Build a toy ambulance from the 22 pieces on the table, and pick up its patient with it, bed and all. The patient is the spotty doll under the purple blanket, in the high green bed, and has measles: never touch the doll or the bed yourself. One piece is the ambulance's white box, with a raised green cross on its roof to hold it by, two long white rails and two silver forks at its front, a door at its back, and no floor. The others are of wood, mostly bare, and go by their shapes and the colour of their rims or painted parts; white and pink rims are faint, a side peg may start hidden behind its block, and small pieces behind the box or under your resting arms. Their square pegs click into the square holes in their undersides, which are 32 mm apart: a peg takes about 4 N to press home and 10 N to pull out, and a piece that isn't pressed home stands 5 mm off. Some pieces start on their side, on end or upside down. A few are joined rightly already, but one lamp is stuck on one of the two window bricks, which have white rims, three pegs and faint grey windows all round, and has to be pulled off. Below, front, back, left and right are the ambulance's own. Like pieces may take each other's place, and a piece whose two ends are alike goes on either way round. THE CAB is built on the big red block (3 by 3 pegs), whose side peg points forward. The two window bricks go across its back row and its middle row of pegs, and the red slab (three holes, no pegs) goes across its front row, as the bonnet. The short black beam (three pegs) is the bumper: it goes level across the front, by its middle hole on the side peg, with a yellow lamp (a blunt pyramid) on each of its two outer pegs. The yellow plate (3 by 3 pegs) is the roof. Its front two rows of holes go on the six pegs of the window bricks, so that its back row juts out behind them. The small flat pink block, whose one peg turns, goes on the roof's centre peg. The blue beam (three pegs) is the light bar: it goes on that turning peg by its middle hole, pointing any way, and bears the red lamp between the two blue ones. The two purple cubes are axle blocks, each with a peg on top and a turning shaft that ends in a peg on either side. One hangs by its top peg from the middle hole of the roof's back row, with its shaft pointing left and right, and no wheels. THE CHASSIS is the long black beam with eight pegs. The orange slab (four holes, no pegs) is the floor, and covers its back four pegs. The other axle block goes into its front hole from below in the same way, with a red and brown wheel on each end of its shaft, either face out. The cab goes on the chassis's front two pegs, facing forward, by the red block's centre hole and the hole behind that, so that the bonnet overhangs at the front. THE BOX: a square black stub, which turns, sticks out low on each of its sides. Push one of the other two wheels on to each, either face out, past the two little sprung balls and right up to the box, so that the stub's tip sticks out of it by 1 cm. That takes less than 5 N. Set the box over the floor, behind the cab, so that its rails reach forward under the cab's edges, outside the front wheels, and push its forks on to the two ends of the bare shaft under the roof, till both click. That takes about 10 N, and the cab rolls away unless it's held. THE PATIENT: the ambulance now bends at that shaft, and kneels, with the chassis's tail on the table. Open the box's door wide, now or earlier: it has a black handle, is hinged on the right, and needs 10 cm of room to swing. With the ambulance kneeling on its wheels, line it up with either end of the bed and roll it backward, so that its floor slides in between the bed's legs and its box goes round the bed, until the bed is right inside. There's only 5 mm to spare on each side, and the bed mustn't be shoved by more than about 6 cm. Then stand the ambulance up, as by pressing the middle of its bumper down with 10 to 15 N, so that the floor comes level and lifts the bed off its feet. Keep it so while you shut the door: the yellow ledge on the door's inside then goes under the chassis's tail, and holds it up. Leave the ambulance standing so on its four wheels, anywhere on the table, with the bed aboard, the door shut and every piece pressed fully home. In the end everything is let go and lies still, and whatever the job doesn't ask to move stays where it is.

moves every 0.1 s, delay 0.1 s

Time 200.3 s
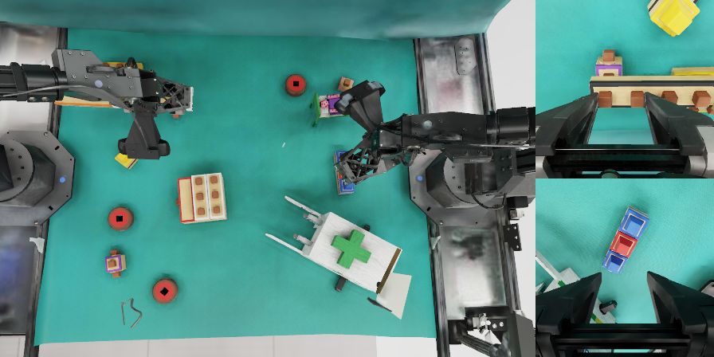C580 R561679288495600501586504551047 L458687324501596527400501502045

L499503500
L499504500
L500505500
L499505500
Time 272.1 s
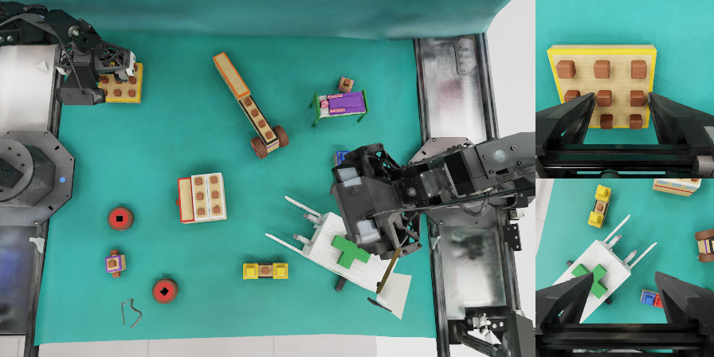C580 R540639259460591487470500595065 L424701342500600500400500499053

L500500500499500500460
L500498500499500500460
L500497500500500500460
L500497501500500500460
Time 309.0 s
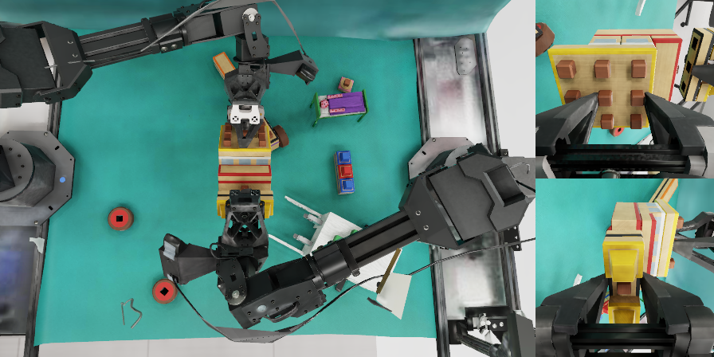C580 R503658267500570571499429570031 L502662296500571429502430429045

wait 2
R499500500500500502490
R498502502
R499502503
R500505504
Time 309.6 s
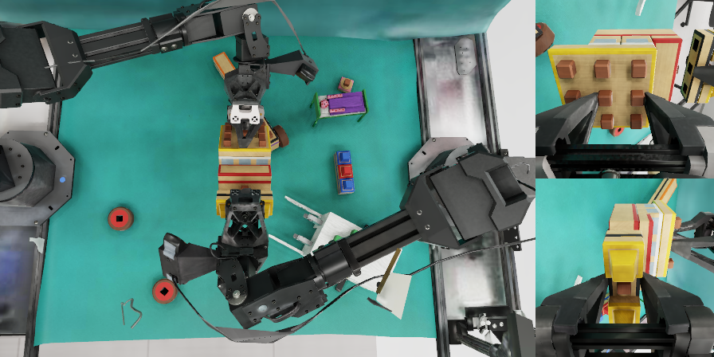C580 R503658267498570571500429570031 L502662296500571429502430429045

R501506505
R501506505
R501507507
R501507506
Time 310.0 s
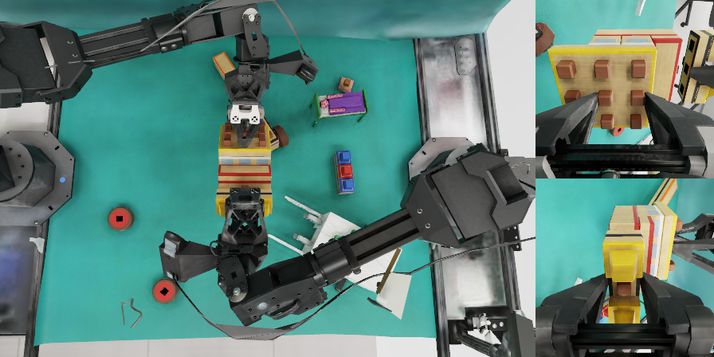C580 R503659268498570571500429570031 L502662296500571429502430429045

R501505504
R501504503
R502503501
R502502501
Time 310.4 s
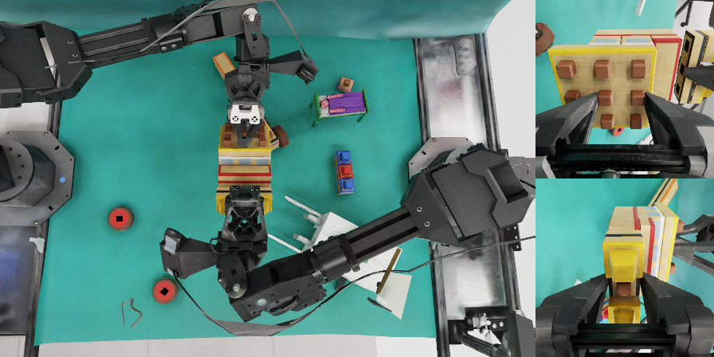C580 R503660269498570571500429570031 L502662296500571429502430429045

R501502502
R501503503
R501502502
R501502501
hold
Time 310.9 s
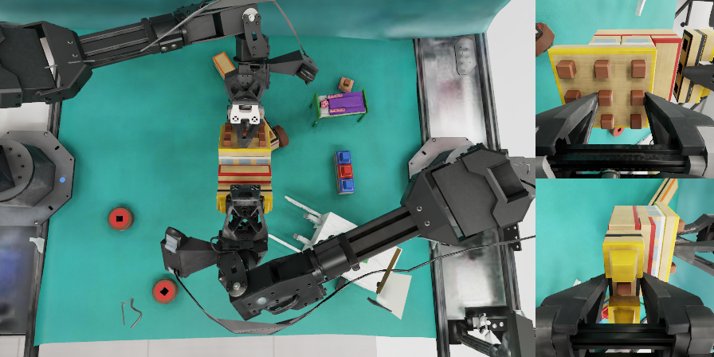C580 R503660269499570571500429570031 L502662296500571429502430429045

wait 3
R500501500
R500501501
hold
R499502501
R499501502
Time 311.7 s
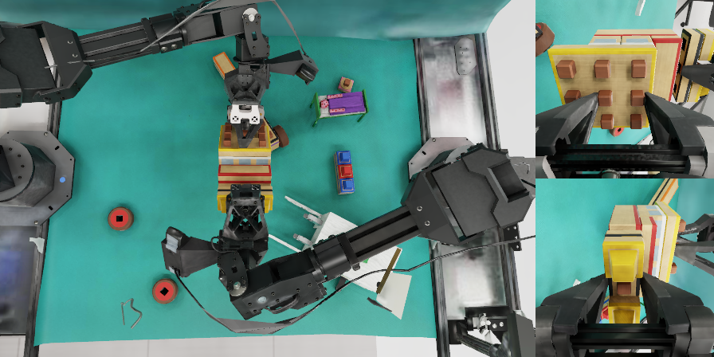C580 R503660269498570571500429570031 L502662296500571429502430429045

R500502502
R500502503
R501502502
R500502502
R500503502
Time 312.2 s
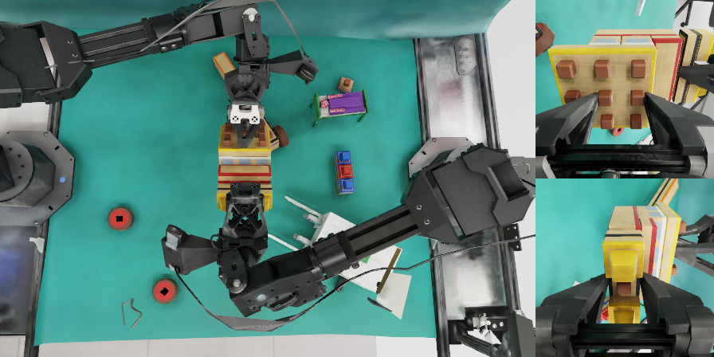C580 R503661270498570571500429570031 L502662296500571429502430429045

R500502504
R500504504
R500505505
R500506506
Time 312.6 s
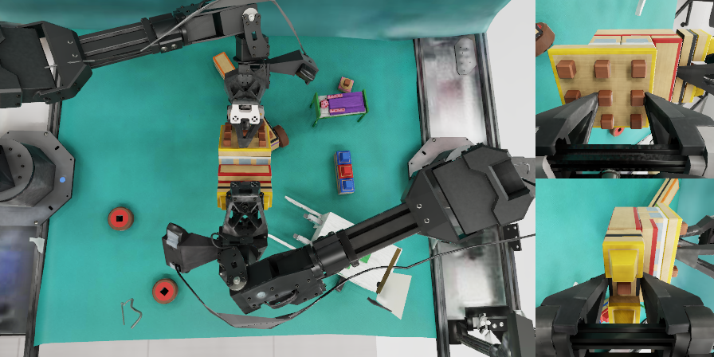C580 R503662271498570571500429570031 L502662296500571430503430429045

R500506506
R501507507
R500509508 L501499497
R500510508 L501500497
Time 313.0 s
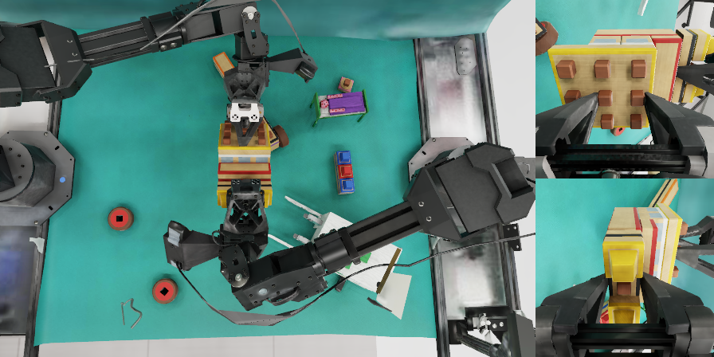C580 R503662272497570571500429570031 L502662297500571430503430429045

R500511510 L501500497
R500512511 L501499497
R500512511 L500499497
R501513511 L501499497
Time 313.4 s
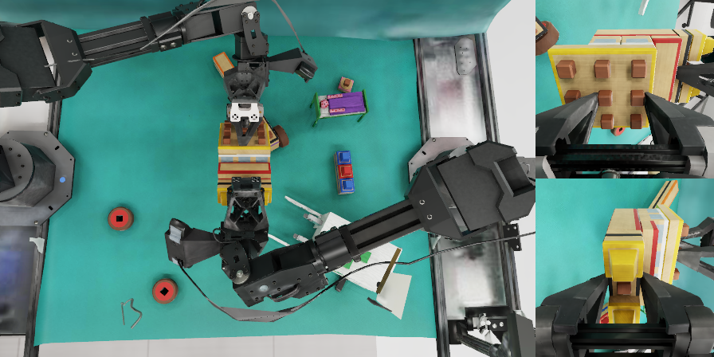C580 R503663273496570571500428570031 L502663297500571430503430429045

R500513512 L501498497
R500514514 L501499497
R500516514500503498490 L501498497
R500517516500503498490 L501498496
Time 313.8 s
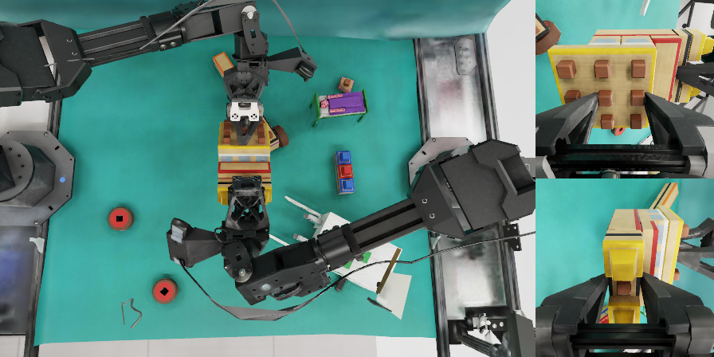C580 R503664273495570571500428570031 L502663297500572430504430428045

R501519517500503497490 L501499495
R500500500500500500490 L501498495
R500500500 L501498495
R500502501 L501498494
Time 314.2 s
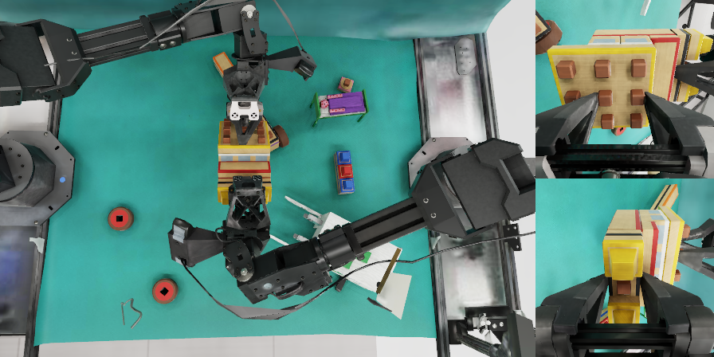C580 R503664273494569572500428570031 L502663297501571430504430429045

R499503502 L501498496
R499503502 L500499496
R499504502 L500500496
R499504503500501500518 L500500496
R499503504500501500518 L500500498
R499504504500501499515 L500500498
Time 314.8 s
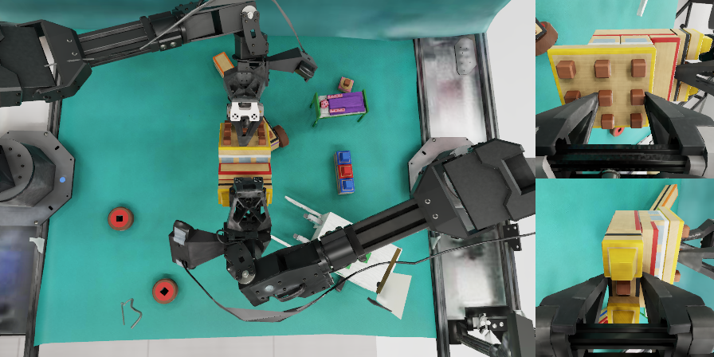C580 R503664272493570571500429570045 L502662296500571429503429430045

R499502506
R500503506
R499503506
R500503505
R499504504
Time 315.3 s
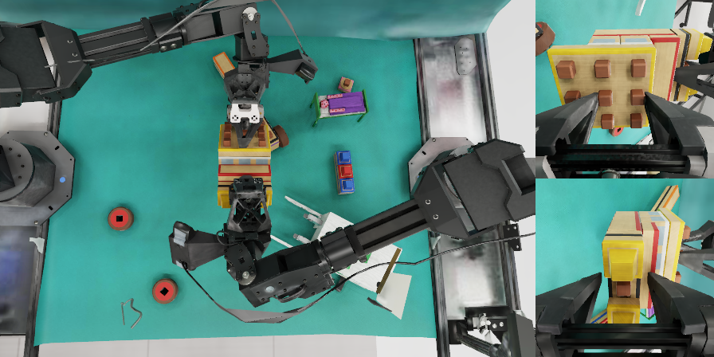C580 R503664272493570571500429570047 L502662296500571429503429429045

R499502503
R497501498
R496500493
R497493486
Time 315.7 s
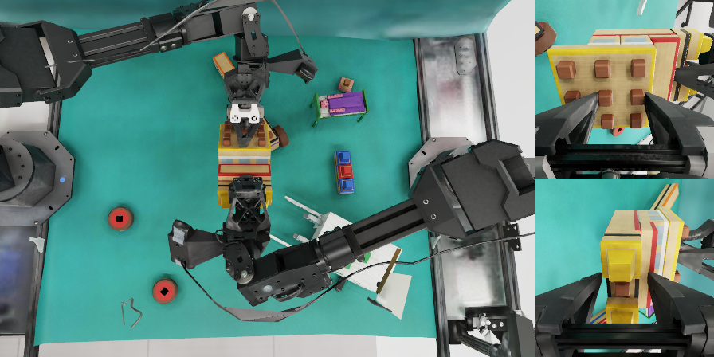C580 R503664273495569572501428570047 L502662296500571430503430429045

R498488481
R500483474 L500500503
R501480468500497500500 L499501507
R501477464500496501500 L499504509
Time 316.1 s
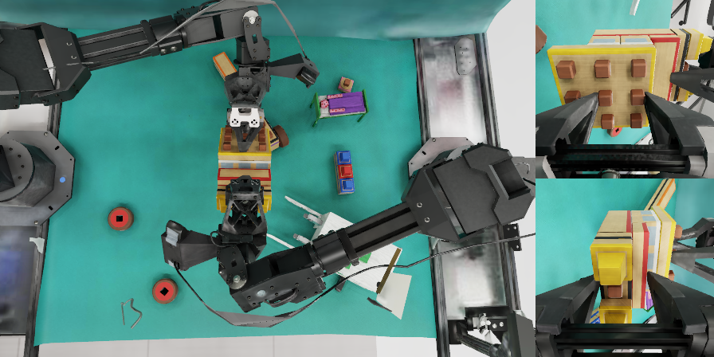C580 R502660271498569572502428569048 L502661294499570429501429430045

R502475460500495502500 L499506509
R503481469499495502500 L503491508506497499490
R504488479499496501500 L507475509509496498490
R504493486499497501500 L507475508508497497490
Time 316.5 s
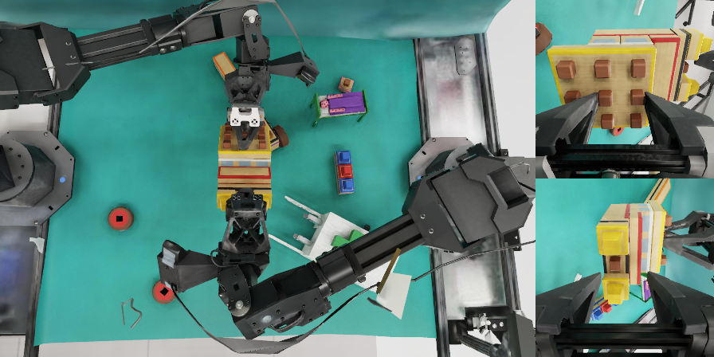C580 R503654265497569572502428569048 L503660296501574433503433426045

R502494486499497501500 L506482509509494499490
R501495486499496501500 L505493510511491503490
R501495486499496501500 L506496513514488504490
R501496486499496501500 L507496515516488504490
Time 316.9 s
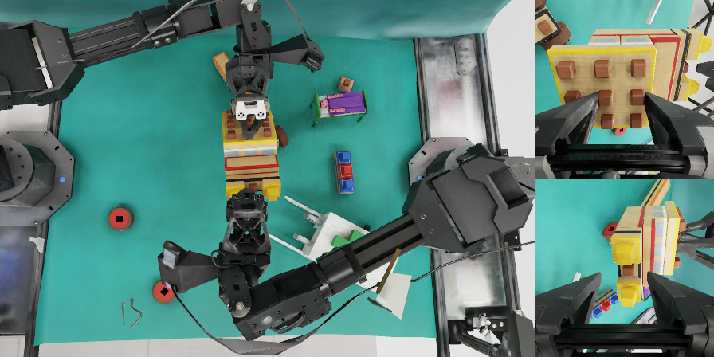C580 R503653265498569572502428569048 L505657300504582443513443419045

R501496486499496502500 L508495516516487503490
R501496487499497502500 L509493517516487502490
R501496490 L509491517516486501490
R501496495 L509490518516485501490
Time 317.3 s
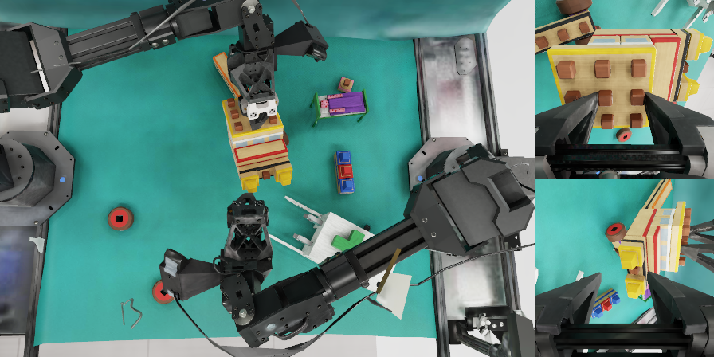C580 R504653262495569572500428569048 L507657306507591459529459413045

R500497499 L509489519515485500490
R500496500 L510488520515486499490
L507497515513488498490
L505506511510490499490
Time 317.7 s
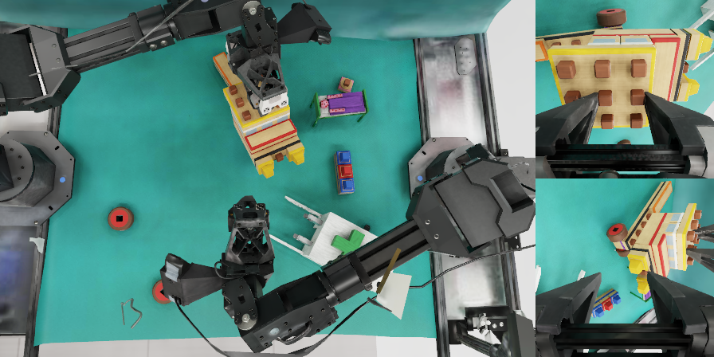C580 R504653261495569572500428570048 L509656312511596474542472414045

L502512506507493500490
L500510503505495501490
L500509501503497501490
L500507500
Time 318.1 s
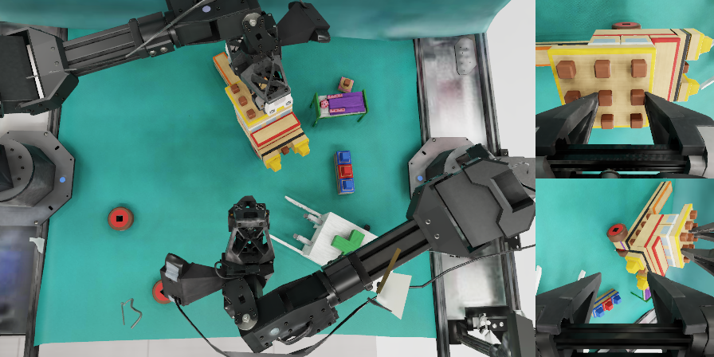C580 R504652261494570572501428570048 L510660314512598481548478415045

L500508500501499501490
L500509500
L500510500501499502490
L500512500
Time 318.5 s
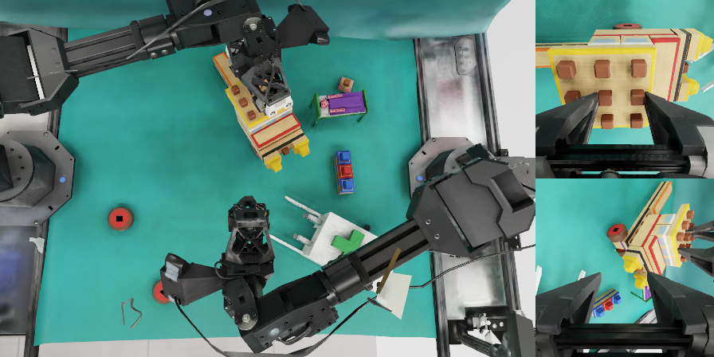C580 R504652261494570572501428570048 L510661314512598482549478416045

L500512499
L500512500
L500509501
L500508501
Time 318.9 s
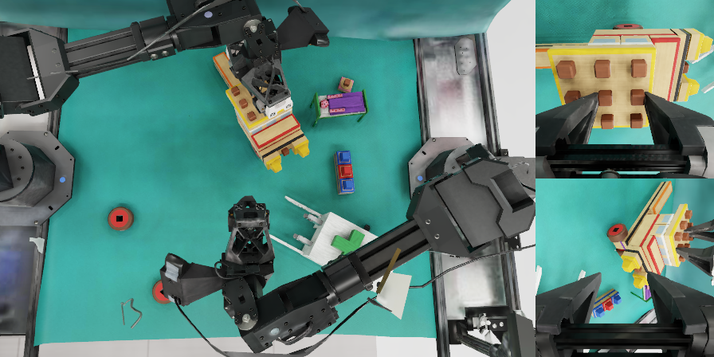C580 R504652261494570572501428570048 L510662314512598482549478416045

L500509501
L500509501
L500508500
L500506499
L500504500
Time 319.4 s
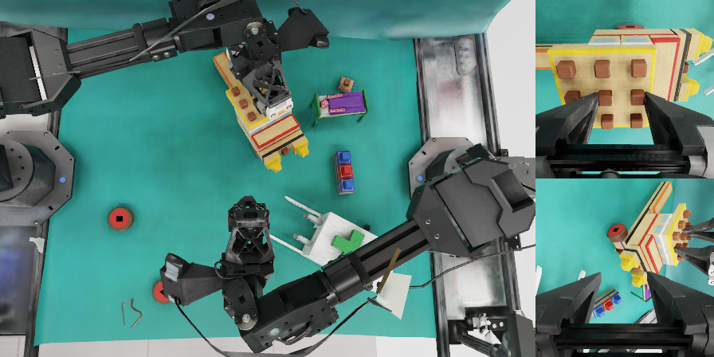C580 R504652261494570572501428570048 L510664314511598483550480416045

hold
hold
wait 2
L503496501
L507494501500501498490
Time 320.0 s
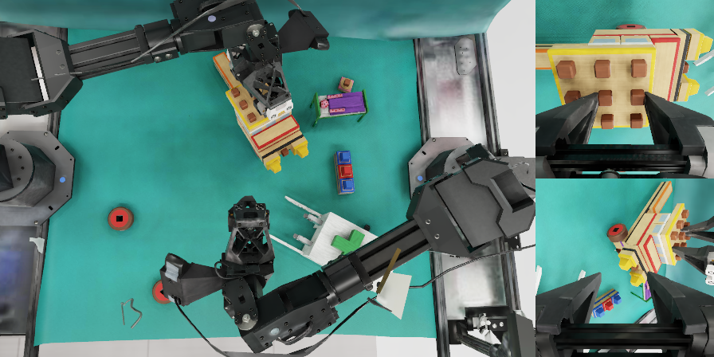C580 R504652261494570572501428570048 L510664314510598483550480416045

L506497500
L503499499500501499490
L500503498
L498505498
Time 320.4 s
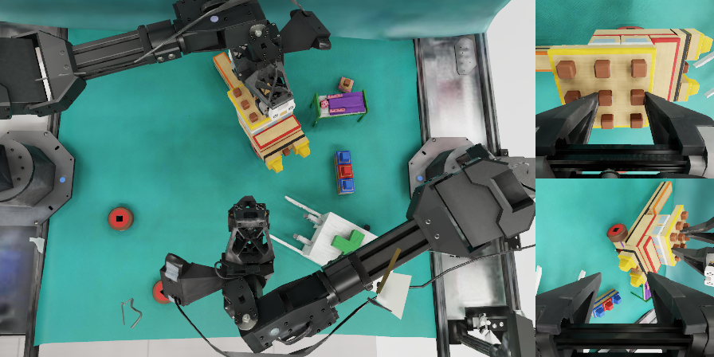C580 R504652261494570572501428570048 L511665314511598483550480416045

L499506497
L500505497
L501503498
L502503497
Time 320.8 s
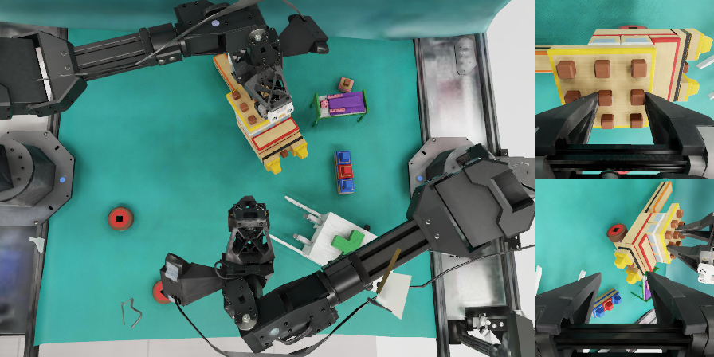C580 R504652261494570572501428570048 L511667314510598482551480416045

L501501498
hold
L501498499
L501499499
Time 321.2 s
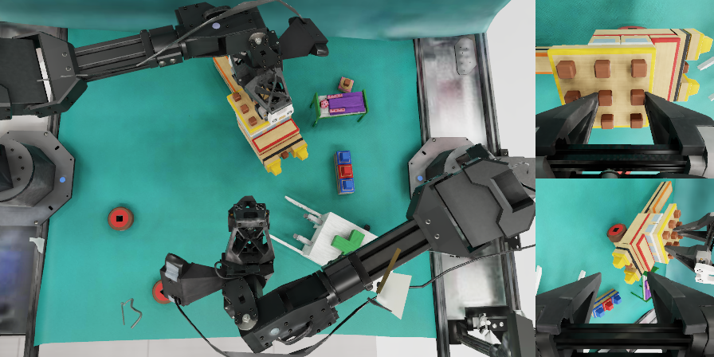C580 R504652261494570572501428570048 L511668314510598483550480416045

hold
L500498498
hold
hold
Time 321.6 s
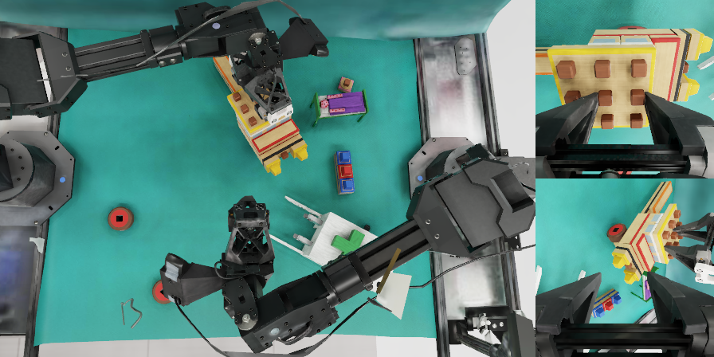C580 R504652261494570572501428570048 L511668314510598482550480416045

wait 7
L500498501
hold
L500498500
L500498501
hold
L501498501
hold
L500496501
L500493500
L501490500501500498490
L502488501501500496490
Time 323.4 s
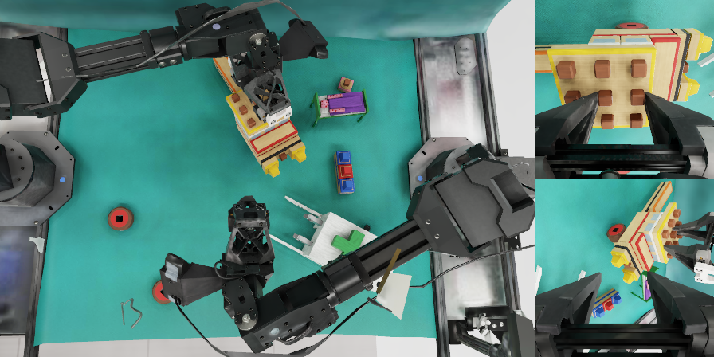C580 R504652261494570572501428570048 L510668313509598482549480415045

L503487501501500496490
L502494501
L502501501500500499490
L501504501500499501490
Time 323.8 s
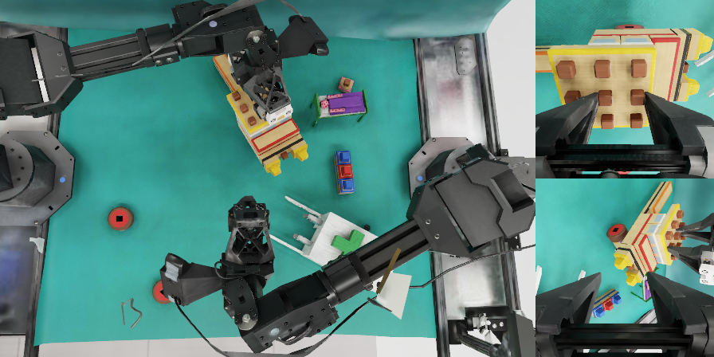C580 R504652261494570572501428570048 L511666313511598483549479415045

L501507501
L501510501499500502490
L501509500
L501509500
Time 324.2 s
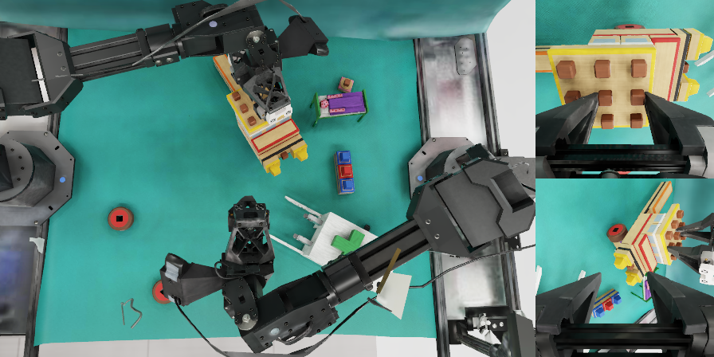C580 R504652261494570572501428570048 L510666313510598482549479415045

L502510501
L502511501
L502512500
L502513499
L502514500
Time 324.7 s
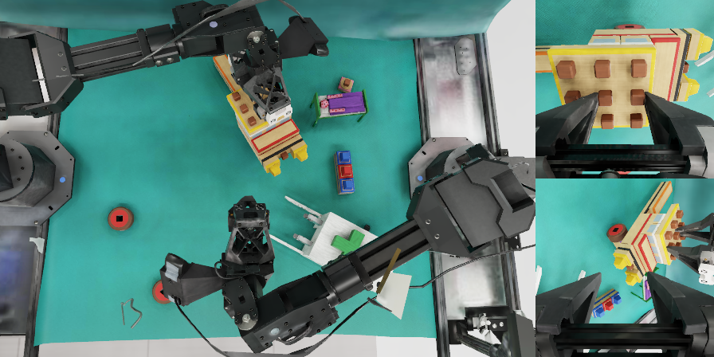C580 R504652261494570572501428570048 L511667313511598483549479415045

L501514500
L501515499
L501515499
L501515498
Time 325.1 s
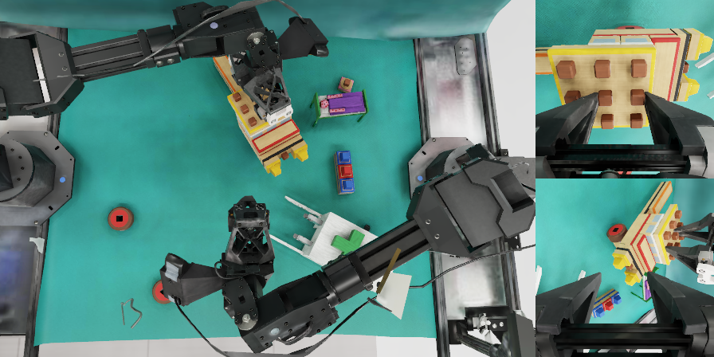C580 R504652261494570572501428570048 L511668313511598483549479415045

L500516497
L500515497
L500514497
L500513496
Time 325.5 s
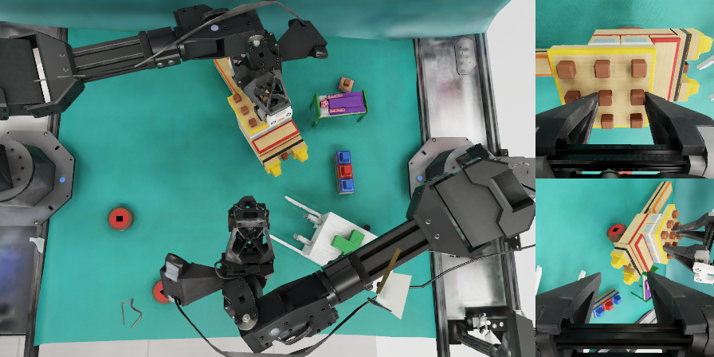C580 R504652261494570572501428570048 L511669313511598483549479415045

L500513495499501503490
L500513496499501503490
L500515496499501503490
L501514496
L500516495499501503490
L500516495499501504490
L500516495499501503490
L500515495499501503490
L500516495499501503490
L500516495499501503490
L500516495499501503490
L500515495499501503490
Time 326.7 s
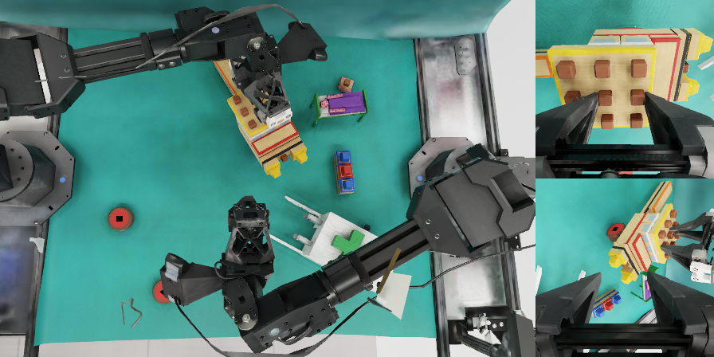C580 R504652261494570572501428570048 L511670313511598482549479415045

L500500500500500500490
L500500500
hold
hold
R503490493499499500500 L500500500500500500514
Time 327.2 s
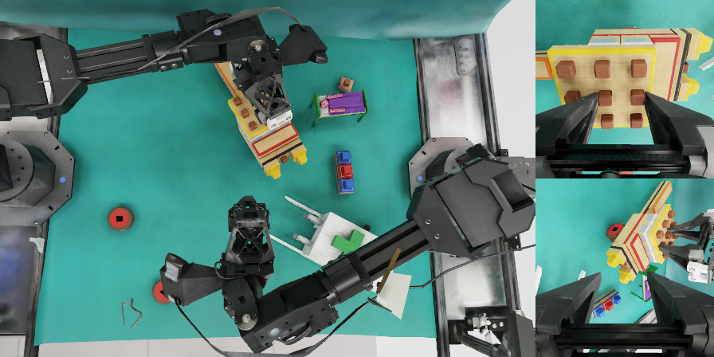C580 R504652261494570572501428570048 L511671313510598482549479415045

R506479486498497500500 L500501500500500500512
R512482497498495493500 L500501500500500500510
R516489511498493487500 L499502503
R520497526498492482500 L500488506501499498500
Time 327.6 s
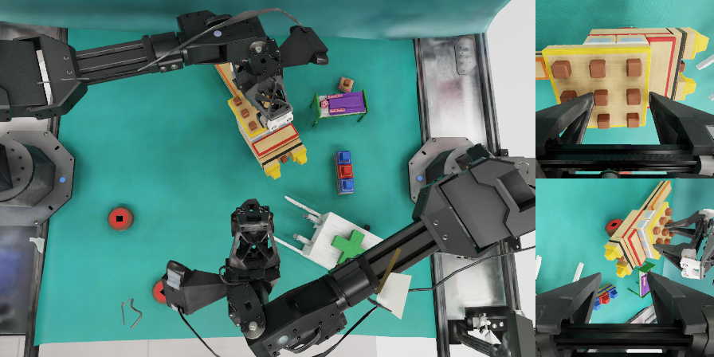C580 R506647260494571570495430571048 L511671312511598482548479415055

R523502536498493480500 L502476508502499496500
R515504528498496486500 L502477508502499496500
R517505527497496487500 L502470509502499496500
R521507528496493484500 L500466509501499497500
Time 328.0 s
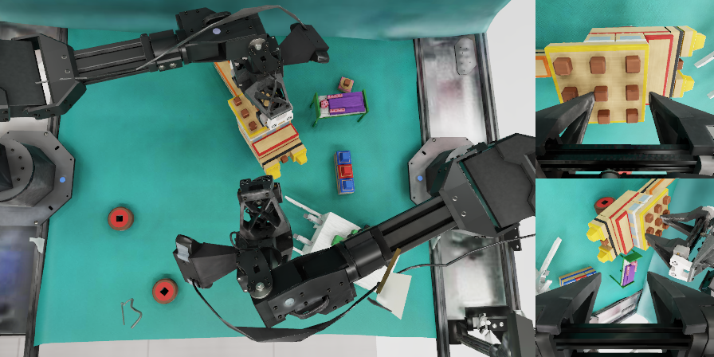C580 R512646269503573568477434572048 L511669312511598482548479415055

R518506522497494487500 L500470509501499497500
R520507525496495486500 L496469513502497496500
R524509527495493484500 L493468517503497496500
R521508522496495486500 L495470516502497496500
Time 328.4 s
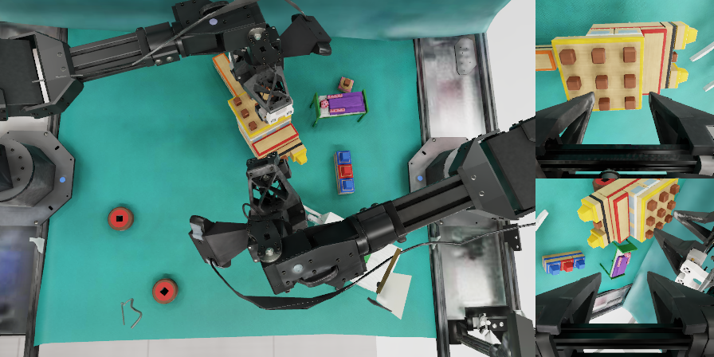C580 R520647278510576564458445572048 L510662313511598482547479414055

R520508524495495487500 L486477523503495497500
R522511527493493485500 L476482528505494497500
R519509522493494488500 L477485526504495498500
R516508523492495489500 L474488528505495497500
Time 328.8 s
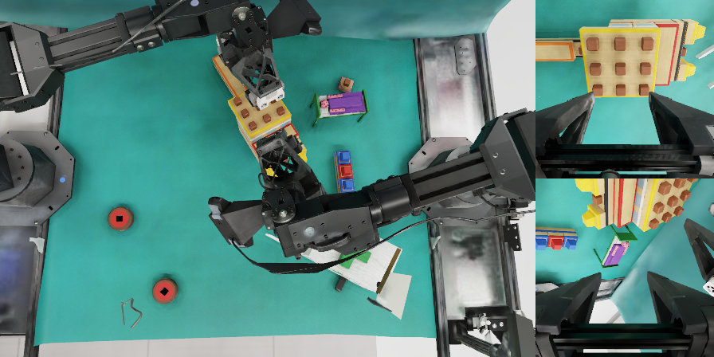C580 R526648286516579560447456572048 L505657320513598486551481416055

R515508524491494488500 L471491529506495497500
R514508523491494489500 L469490529507494497500
R514508526490494490500 L467492529507494497500
R515509525489493490500 L464493528507494497500
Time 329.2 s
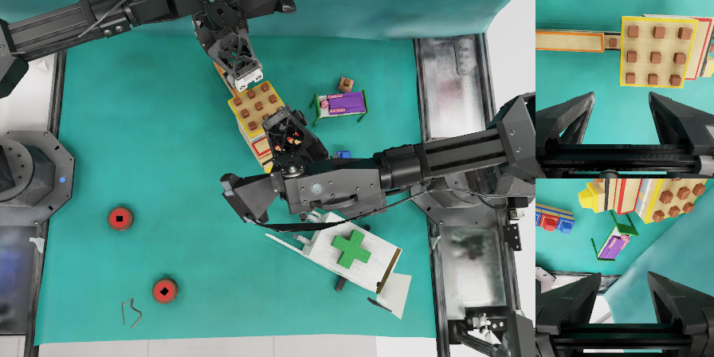C580 R530648294520583552437470571048 L495656327515599493554486417055

R515508523489493491500 L465494527507495497500
R516509523488493491500 L463496524506495498500
R517509522488492492500 L461498523507495498500
R516509521488492493500 L462498521507495498500
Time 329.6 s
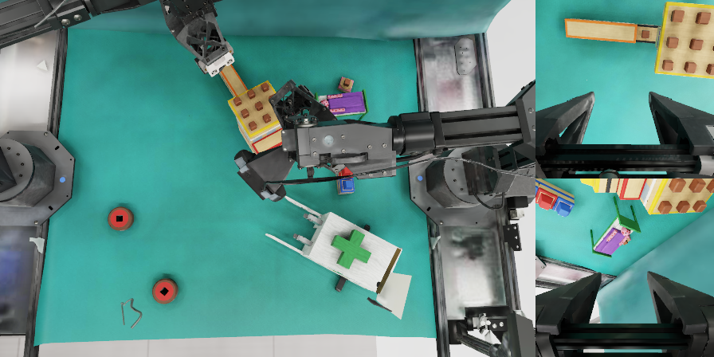C580 R535648303522588543428484568048 L483655334517598500557490419055

R518510521488491493500 L461500520507495499500
R519510520487491494500 L459502518507495499500
R518510519488491495500 L461503516506496500500
R519511519487490496500 L461504515506496500500
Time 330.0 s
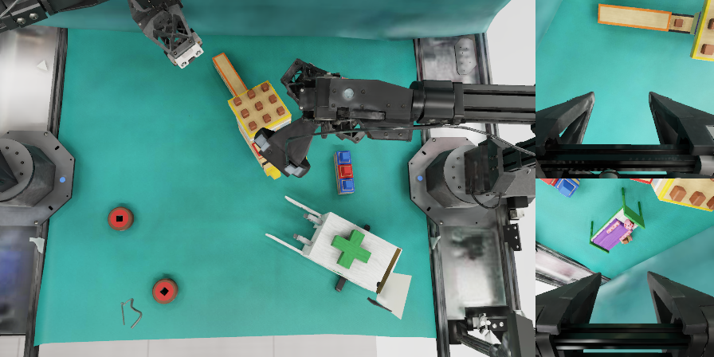C580 R540648310521591535421495562048 L471655339518598508560495420055

R522511519486488496500 L459507513506496500500
R519510515488491496500 L467506511506496500500
R522510516488490498500 L481506508503497501500
R524511516486486499500 L493507504
